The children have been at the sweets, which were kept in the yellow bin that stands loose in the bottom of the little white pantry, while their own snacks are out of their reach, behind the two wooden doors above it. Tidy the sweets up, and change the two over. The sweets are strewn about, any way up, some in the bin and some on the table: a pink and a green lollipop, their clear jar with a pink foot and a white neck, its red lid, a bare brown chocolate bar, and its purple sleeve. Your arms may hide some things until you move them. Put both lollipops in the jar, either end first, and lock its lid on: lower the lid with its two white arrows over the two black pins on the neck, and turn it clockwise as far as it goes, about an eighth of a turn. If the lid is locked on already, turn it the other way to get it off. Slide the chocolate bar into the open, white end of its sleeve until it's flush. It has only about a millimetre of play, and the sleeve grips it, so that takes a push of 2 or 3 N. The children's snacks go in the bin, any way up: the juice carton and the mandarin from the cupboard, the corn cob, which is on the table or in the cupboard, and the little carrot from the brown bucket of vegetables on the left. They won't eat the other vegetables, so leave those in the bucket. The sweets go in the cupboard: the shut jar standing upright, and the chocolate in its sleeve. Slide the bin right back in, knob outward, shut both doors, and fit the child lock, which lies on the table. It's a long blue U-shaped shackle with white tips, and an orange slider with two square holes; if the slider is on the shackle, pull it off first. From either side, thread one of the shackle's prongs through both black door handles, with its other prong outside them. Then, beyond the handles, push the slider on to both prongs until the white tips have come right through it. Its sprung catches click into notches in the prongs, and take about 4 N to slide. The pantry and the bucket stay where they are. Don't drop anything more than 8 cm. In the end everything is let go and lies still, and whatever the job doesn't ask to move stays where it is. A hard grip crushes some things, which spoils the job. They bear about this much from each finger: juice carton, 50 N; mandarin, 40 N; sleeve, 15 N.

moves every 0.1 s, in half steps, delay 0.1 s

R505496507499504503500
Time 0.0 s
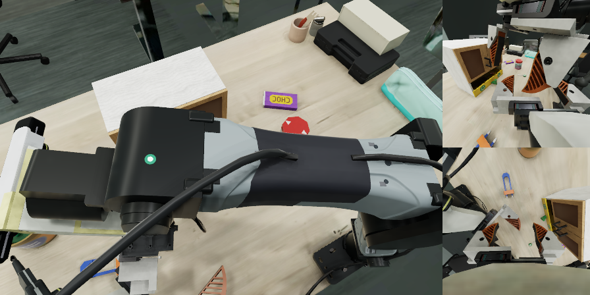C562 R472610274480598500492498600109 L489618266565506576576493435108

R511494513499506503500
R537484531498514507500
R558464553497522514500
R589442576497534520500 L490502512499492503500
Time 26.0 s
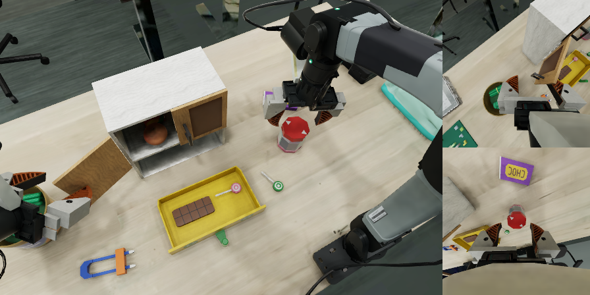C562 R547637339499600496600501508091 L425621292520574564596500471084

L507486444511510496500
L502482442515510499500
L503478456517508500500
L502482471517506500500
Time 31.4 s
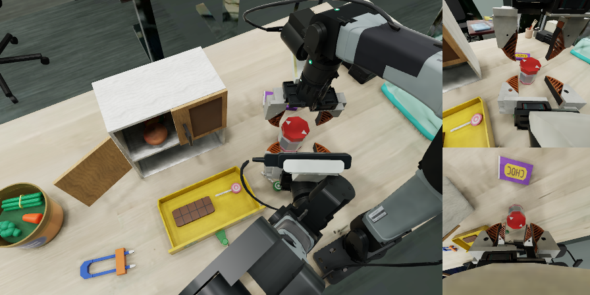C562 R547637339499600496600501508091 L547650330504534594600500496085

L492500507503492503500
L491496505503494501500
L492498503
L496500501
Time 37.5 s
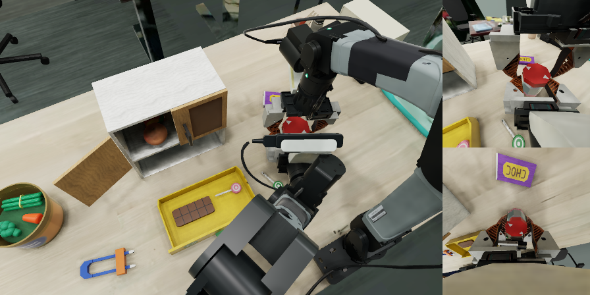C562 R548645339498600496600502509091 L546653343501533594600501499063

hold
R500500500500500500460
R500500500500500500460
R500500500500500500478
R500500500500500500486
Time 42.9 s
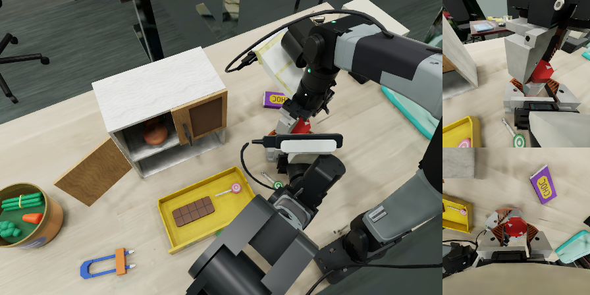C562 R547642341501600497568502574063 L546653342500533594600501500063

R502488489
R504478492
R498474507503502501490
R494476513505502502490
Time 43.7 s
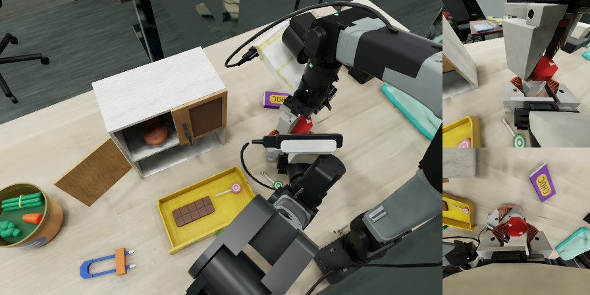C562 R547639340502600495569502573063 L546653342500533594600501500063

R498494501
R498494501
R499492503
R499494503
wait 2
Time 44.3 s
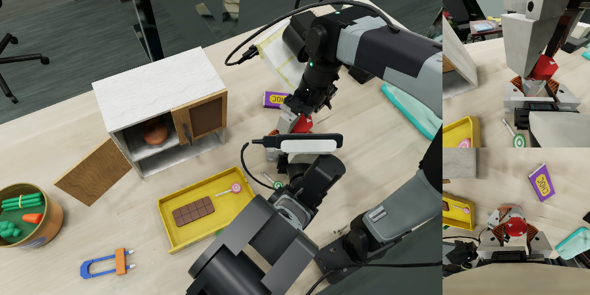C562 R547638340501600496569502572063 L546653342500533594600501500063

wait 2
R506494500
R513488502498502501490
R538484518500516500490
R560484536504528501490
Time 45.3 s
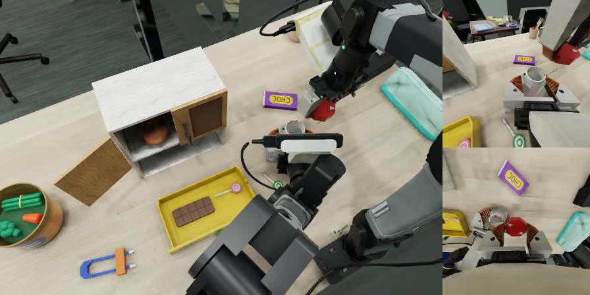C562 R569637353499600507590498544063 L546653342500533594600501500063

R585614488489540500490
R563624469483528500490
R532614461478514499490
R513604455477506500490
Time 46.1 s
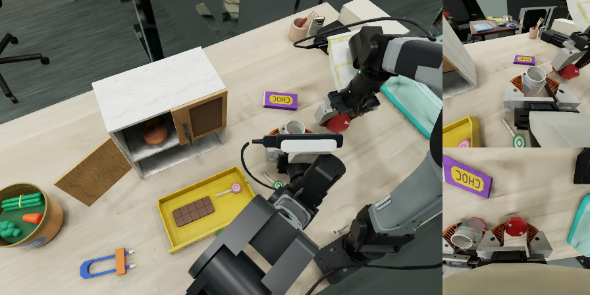C562 R580655352500600504596499529063 L546653342500533594600501500063

R501544468484500502490 L500496500
R501542468485500501490 L499494498499500503490
R502540470485500501490 L503482497497504503490
R502540470485500501490 L506472494495510504490
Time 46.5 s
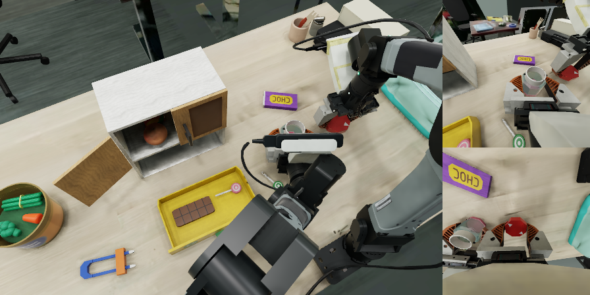C562 R580656351500600503596499529063 L546653343500534594600501500063

R502540471485500501490 L494464472483528506490
R502540471485500501490 L483454453473546508490
R502532476487500500490 L445454418461560510490
R500518487494500500490 L416450397456568508490
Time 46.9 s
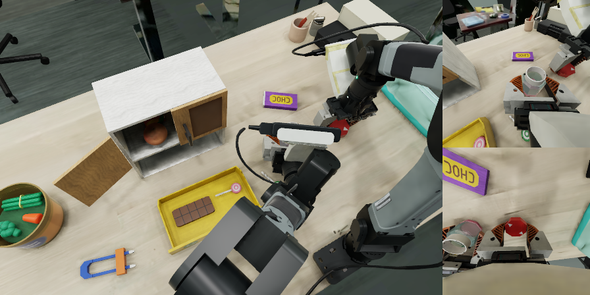C562 R580660348500600497596501528063 L542653337513550586598506482063

R499506498 L396436385463566503490
R500502500 L398422384473562497490
L412410381493560492490
L421400382509560488490
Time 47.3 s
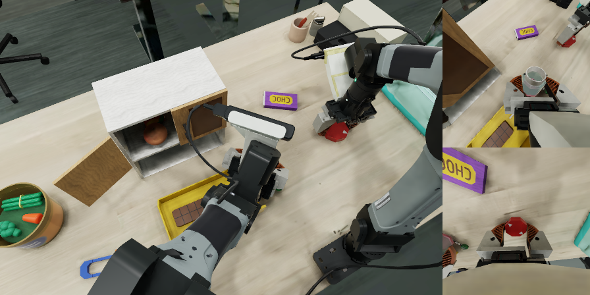C562 R580661348500600497596501528063 L520648318532570563589499455063

L415414371517560494490
L411430366523562498490
L418436379527558499490
L423434394532556499490
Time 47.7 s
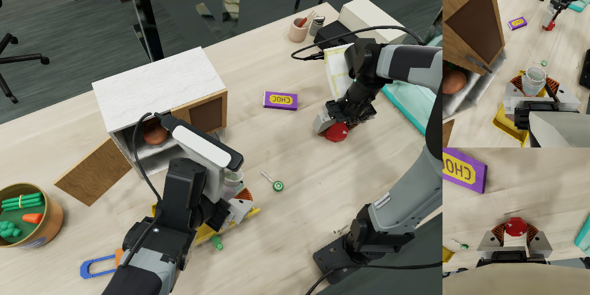C562 R580661348500600497596501528063 L500640298547569555577497437063

L443434438534538500490
L459436475534524500490
L486456490526516501490
L497472492517512500490
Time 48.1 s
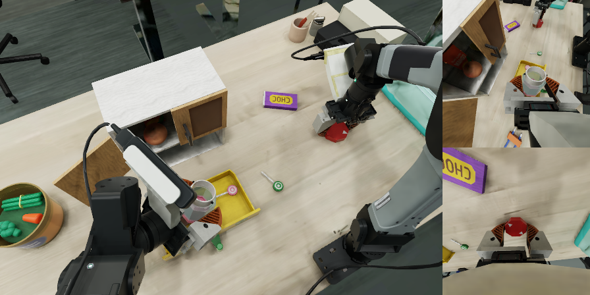C562 R580661348500600497596501528063 L490633291553565555570503429063

L505472496517510500490
L503474497515506499490
L504476499513504500490
L504476499513502500490
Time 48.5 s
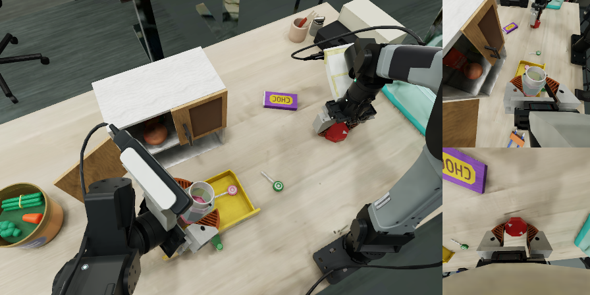C562 R580661348500600497596501528063 L491632291555563555568505426063

L501482497509502501490
L501492497
hold
hold
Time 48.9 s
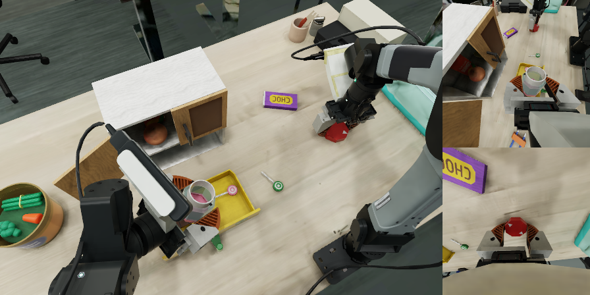C562 R580661348500600497596501528063 L491629291555561557567508426063

hold
L499504498
hold
hold
hold
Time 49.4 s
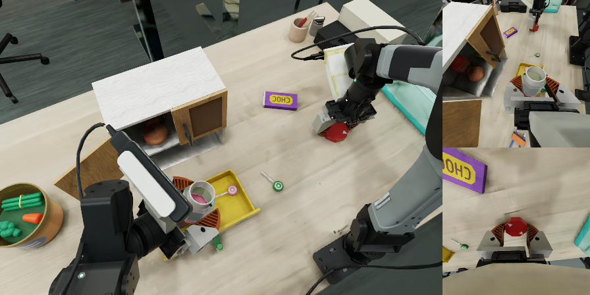C562 R580661348500600497596501528063 L491630290555561557567508426063

hold
R500500500500500500523
R500500500500500500523
R500500500500500500515
hold
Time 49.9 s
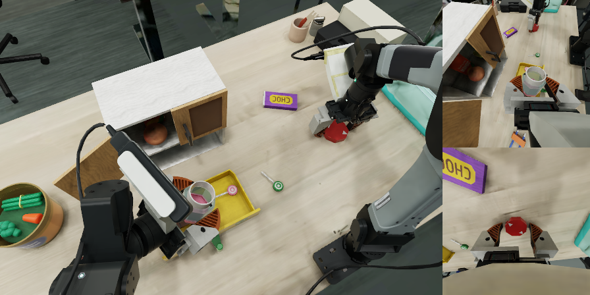C562 R580661348500600497596501528084 L491630290555561557567508426063

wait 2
R500494494
R500488489496500499500
R498474490
R499456496
R485440505511498500500
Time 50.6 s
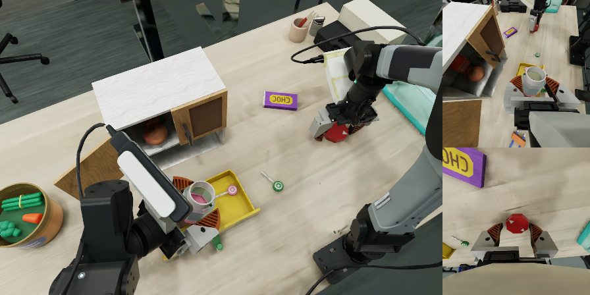C562 R580661343500599489596503528084 L491630290555561557567508426063

R470426511523496500500
R440418488532488501492
R413424453535482502492
R396442414534476507488
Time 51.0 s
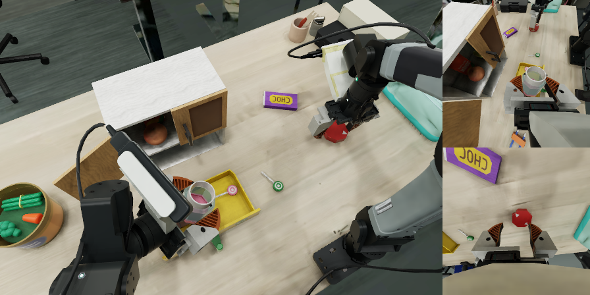C562 R569650338499600503592499538075 L491630290555561557567508426063

R395452400536476510492
R400462390537474519487
R406470387539472524491
R415480395537470531488
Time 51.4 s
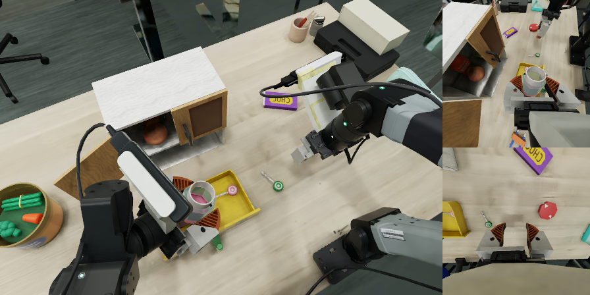C562 R554646320490597520583497556061 L491630290555561557567508426063

R420488404535468536492
R431502434528476535492
R440514458519480529500
R461530487510492516500
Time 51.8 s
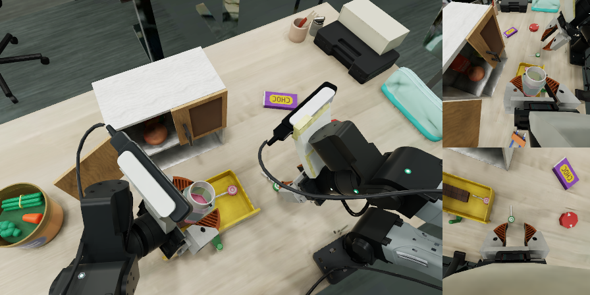C562 R539647307463587532568501573050 L491630290555561557567508426063

R477544502504498505500
R496542501499502498500
R509540495493504492500
R507520495496504495500
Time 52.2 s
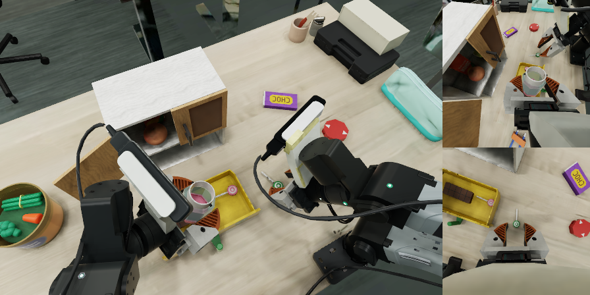C562 R538654306464588531567501574050 L491630290555561557567508426063

hold
R499496503
R497494503
R497494503
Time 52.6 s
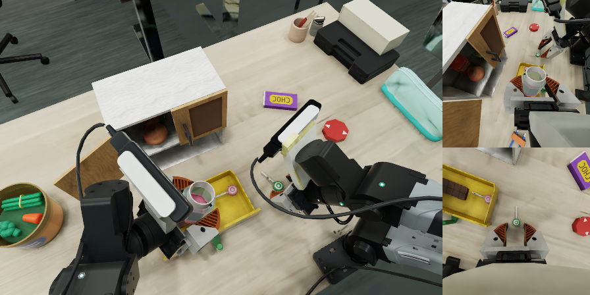C562 R539655306466589530568501574050 L491630290555561557567508426063

R498494501
R498494501
R499496503
hold
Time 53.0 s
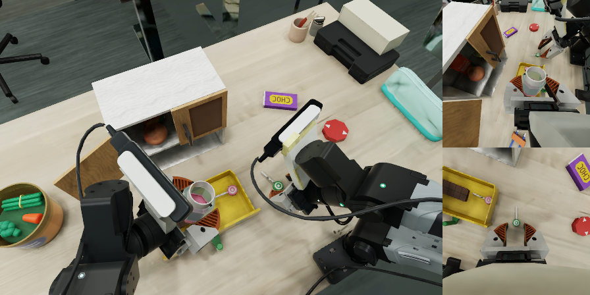C562 R538655306466589531568501573050 L491630290555561557567508426063

hold
R494500506501500504500
R487502511504500505500
R487514511
R493526509
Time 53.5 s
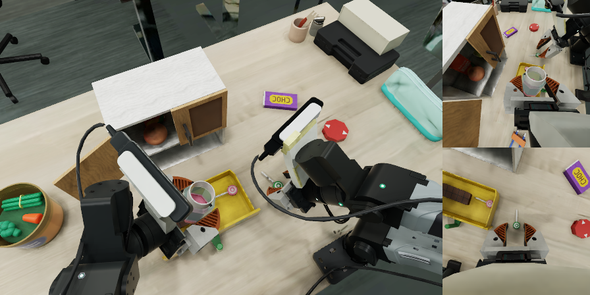C562 R536654309461586534568502573050 L491630290555561557567508426063

R501532504496502495500
R504532501495500493500
R508526497495500493500
R508520497495500493500
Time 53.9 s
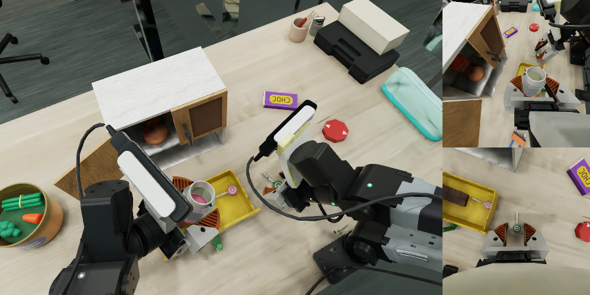C562 R535659309464588532568501573050 L491630290555561557567508426063

R508514497
R506510498
R504506501
R504506501
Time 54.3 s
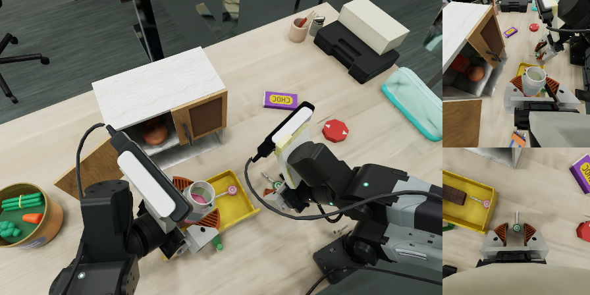C562 R536659309465588532568501573050 L491630290555561557567508426063

R504506499
R504506501
R504506501
R503504501
hold
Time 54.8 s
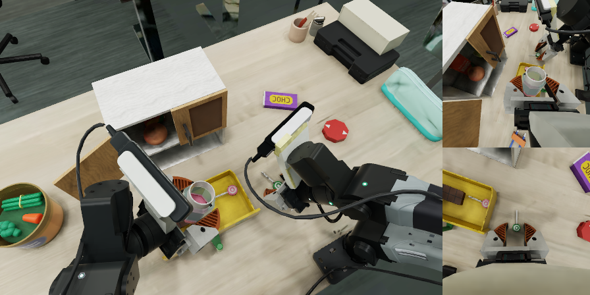C562 R536660309466589531569501573050 L491630290555561557567508426063

hold
hold
hold
R499500498500498500460
R499500498500500500460
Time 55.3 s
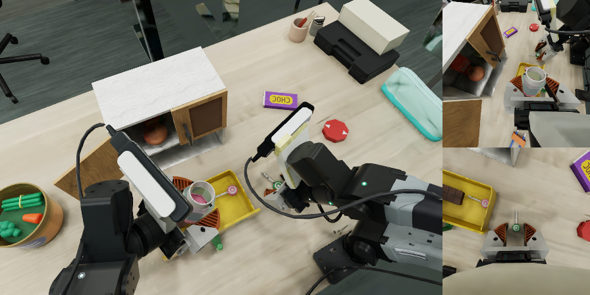C562 R536660309466589531569501573029 L491630290555561557567508426063

R499500498501500502482
R499500498500500500487
R500500500500500500487
R500498500500500500487
R504496494497500499490
R509494490496500495490
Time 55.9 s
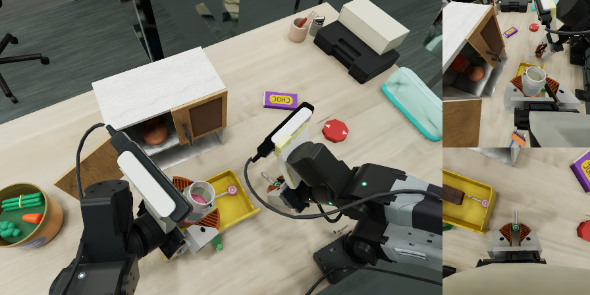C562 R536660309466589531569501573025 L491630290555561557567508426063

R509476490496500495490
R509458495
R496438506
R479420518505500509490
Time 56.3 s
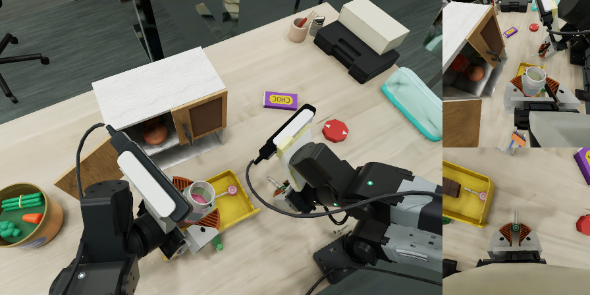C562 R541659305472592526569500573025 L491630290555561557567508426063

R468420524509500514490
R468432524512500515490
R478452516509500512490
R485464512505500509490
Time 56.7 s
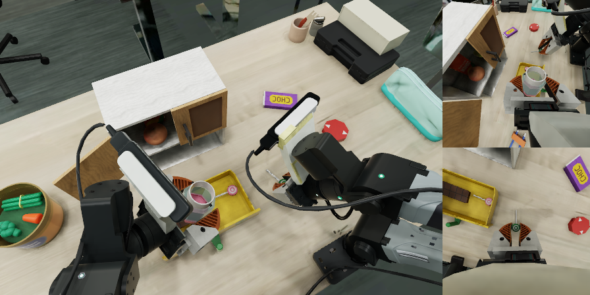C562 R538651307468590529569501573025 L491630290555561557567508426063

R486468509505500507490
R484470510505500507490
R485470512505500507490
R485470512505500507490
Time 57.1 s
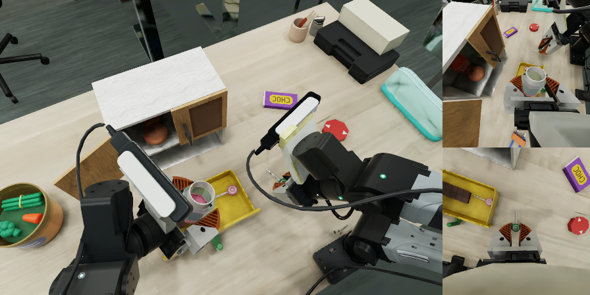C562 R538651308468590530569501573025 L491630290555561557567508426063

R488474509504500505490
R493486505
R498494501
hold
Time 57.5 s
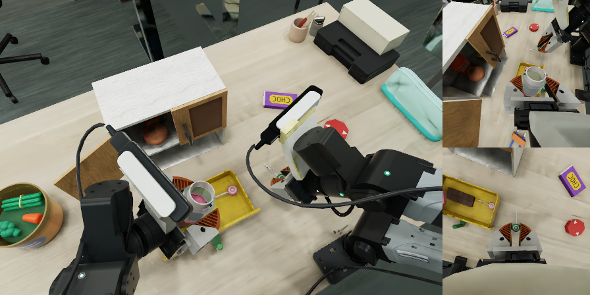C562 R536648309466589531569501573025 L491630290555561557567508426063

hold
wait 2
R494494483481512505490
R487488464461526510490
R460458449428548520490
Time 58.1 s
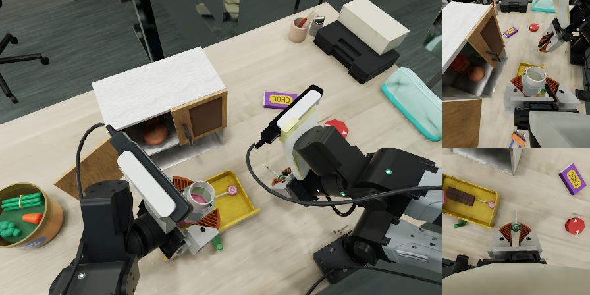C562 R537645306468592524574508567025 L491630290555561557567508426063

R439434437405566526490
R412402439390582532490
R399388439382588532490
R392378444374590527490
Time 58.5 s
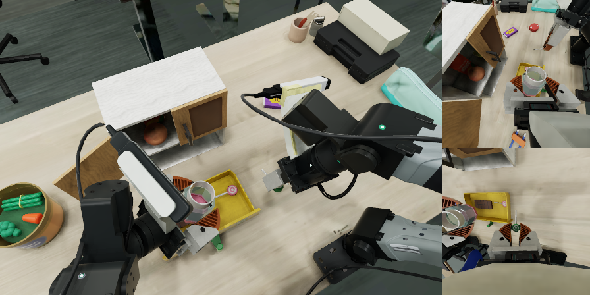C562 R528633299462592494588538529025 L491630290555561557567508426063

R394372447370588522490
R392368456367584514490
R395362462366580511490
R399374475373568508490
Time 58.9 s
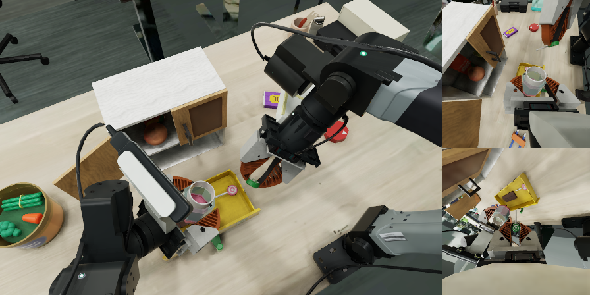C562 R513612294445574461583542463025 L491630290555561557567508426063

R407384485379558506490
R426428491406540505490
R444464493430528502490
R467496491458514501490
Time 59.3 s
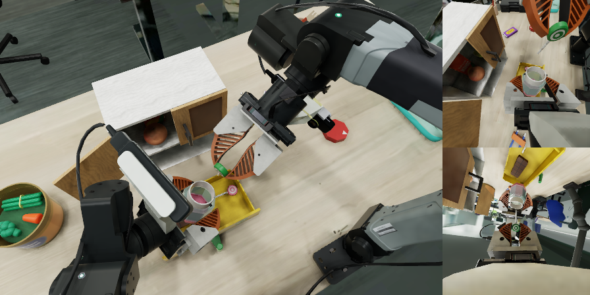C562 R500600293431551449568521430025 L491630290555561557567508426063

R486518486471506496490
R496526484476502494490
R499526485481500494490
R498520488483500495490
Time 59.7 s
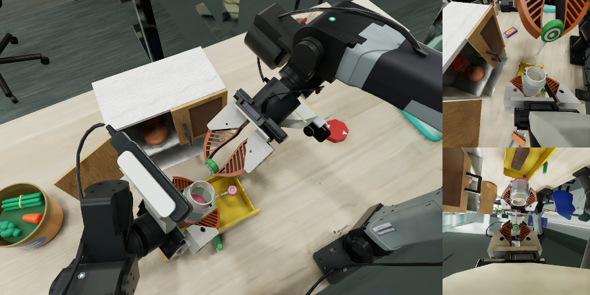C562 R499599293429548448565517426025 L491630290555561557567508426063

R498520488486498497490
R498520488486498497490
R498520488486498497490
R498516490489498498490
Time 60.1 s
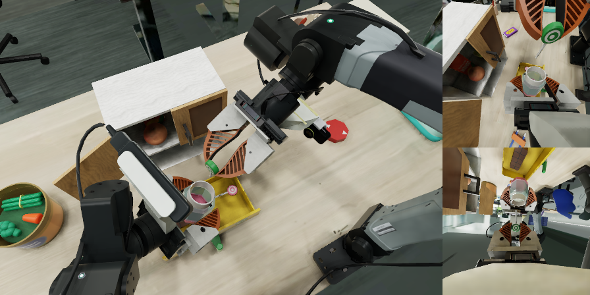C562 R499601293430547446566514426025 L491630290555561557567508426063

R497508492493498498490
R499502496
hold
hold
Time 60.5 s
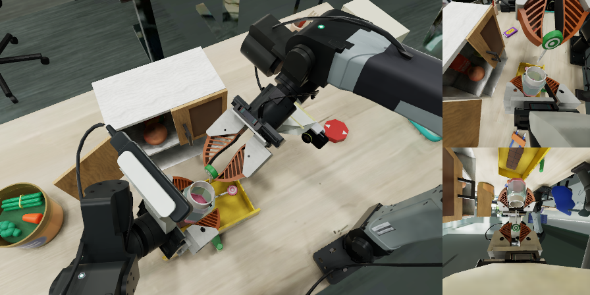C562 R499601292430545444566511426025 L491630290555561557567508426063

hold
R496502501496502506490
R490500502491502510490
R487512500485504512490
R485520501483504511490
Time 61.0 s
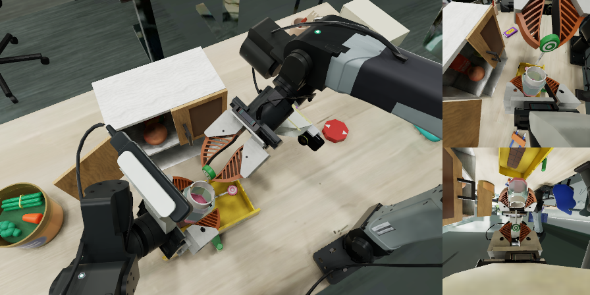C562 R497603292428541444565513425025 L491630290555561557567508426063

R486536497485504505490
R487544494487504500490
R491546488488502496490
R494544483489502493490
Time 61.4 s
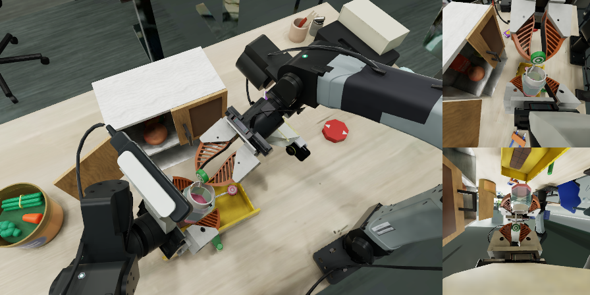C562 R494610292426535443564512424025 L491630290555561557567508426063

R497534486492502495490
R500526487494500494490
R503516490494500494490
R500510494
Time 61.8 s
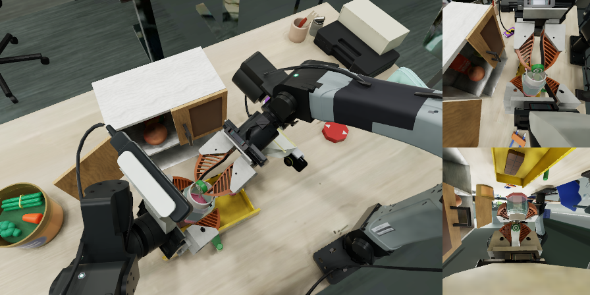C562 R494616289427535442564507424025 L491630290555561557567508426063

R501508497
R499504498
hold
hold
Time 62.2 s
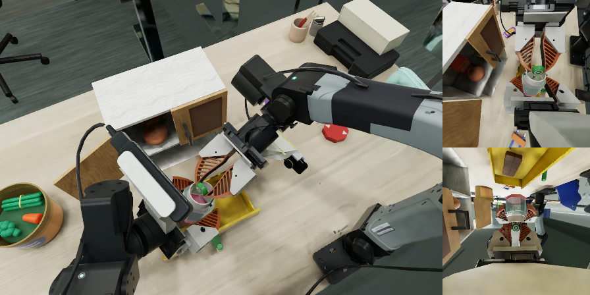C562 R494616289427535441564506424025 L491630290555561557567508426063

R502502499499500498519
R500502500500500500519
R500502500500500500514
hold
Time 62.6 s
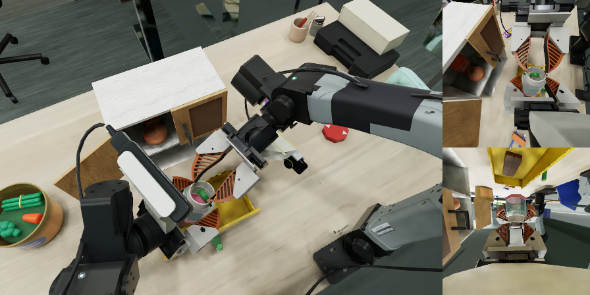C562 R494616289427535441564506424042 L491630290555561557567508426063

hold
hold
R508496499499500498500
R514492497499498496500
